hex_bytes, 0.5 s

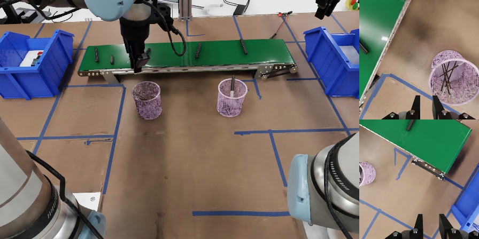R 370 321 608, -2 100 4, 85 0 52, 23. L -146 457 573, -16 99 3, 50 11 -86, 17. Camera 614, -2 78 63, 100 3 0

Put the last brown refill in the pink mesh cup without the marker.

800800800800800800BF47FD7FE801800800800CF2
